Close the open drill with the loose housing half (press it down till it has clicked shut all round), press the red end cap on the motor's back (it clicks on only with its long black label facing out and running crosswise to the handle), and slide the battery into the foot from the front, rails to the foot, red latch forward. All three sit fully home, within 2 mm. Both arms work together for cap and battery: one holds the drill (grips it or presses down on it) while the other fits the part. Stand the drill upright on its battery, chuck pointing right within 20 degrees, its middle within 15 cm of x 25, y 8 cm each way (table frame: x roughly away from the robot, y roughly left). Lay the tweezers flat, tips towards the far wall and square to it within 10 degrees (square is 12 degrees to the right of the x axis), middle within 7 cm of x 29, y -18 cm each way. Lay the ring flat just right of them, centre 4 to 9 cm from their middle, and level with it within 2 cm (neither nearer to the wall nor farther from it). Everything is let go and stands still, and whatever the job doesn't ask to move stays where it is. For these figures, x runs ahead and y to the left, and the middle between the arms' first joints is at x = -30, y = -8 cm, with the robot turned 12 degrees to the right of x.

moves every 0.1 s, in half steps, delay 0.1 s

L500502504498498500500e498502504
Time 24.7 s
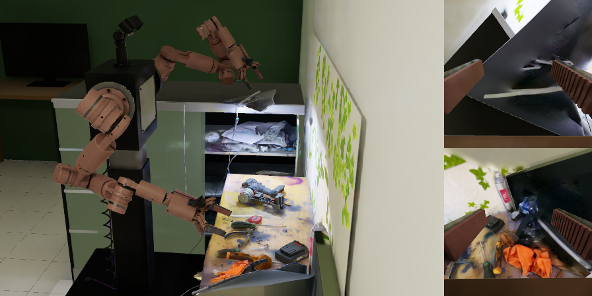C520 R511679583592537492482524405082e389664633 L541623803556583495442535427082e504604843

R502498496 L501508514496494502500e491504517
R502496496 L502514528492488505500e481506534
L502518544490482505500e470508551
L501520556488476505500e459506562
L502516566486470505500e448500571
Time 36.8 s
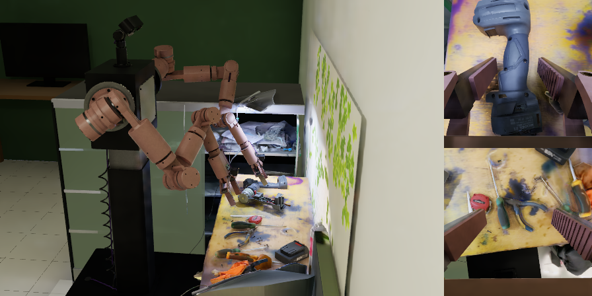C520 R517696656541591491478500402082e466654612 L551724763550587501492505400054e510604808

L508516499
L502508502
L500504500
hold
hold
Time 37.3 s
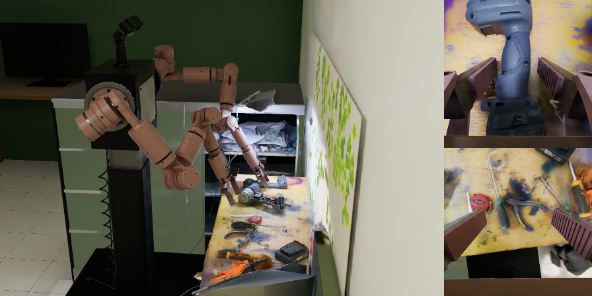C520 R517696656541591491478500402082e466654612 L553727763550587501492505400054e510606807

hold
hold
L500500500500500498472
L500500500500500498472
L500500500500500500482
L500500500500500500490
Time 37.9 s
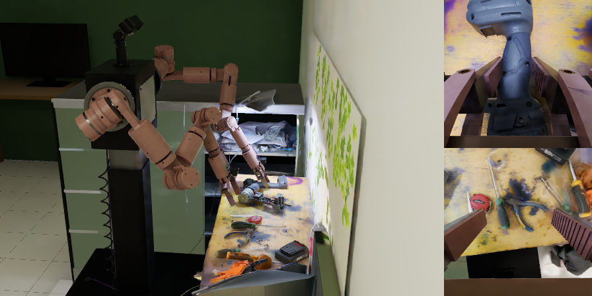C520 R517696656541591491478500402082e466654612 L553727763550586501492505400038e510607807

L500500500500500500490
L500500500500500500490
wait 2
L502490502
L502480502
L494464501
L486454499
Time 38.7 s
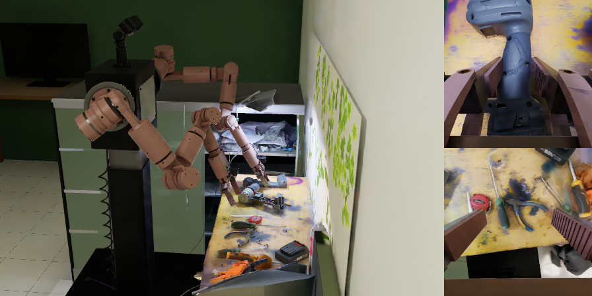C520 R517696656541591491478500402082e466654612 L552724763550587501492506400038e510605807

L483442485500502498490
L482434476498506498490
L490448435496520498490
L499458400496532498490
L496472388496536498490
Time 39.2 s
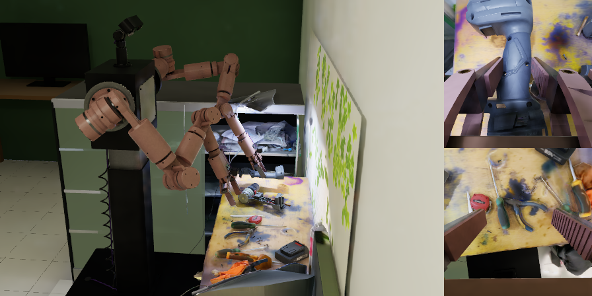C520 R517696656541591491478500402082e466654612 L548711754550586494482504402038e510596807

L496478384496536496490
L486496391496534498490
L483506395496532498490
L483510417498526498490
L486510435498520498490
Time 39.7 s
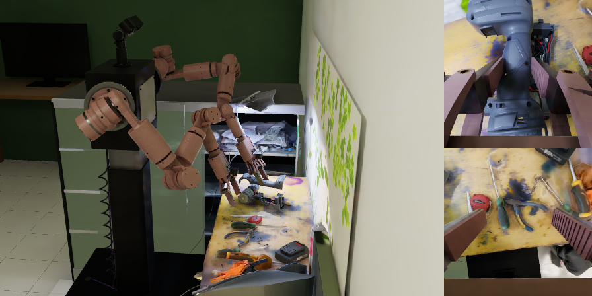C520 R517696656541591491478500402082e466654612 L546708725547585475452501412038e509595795

L490508455500514498490
L494504474500510500490
L497502486
hold
hold
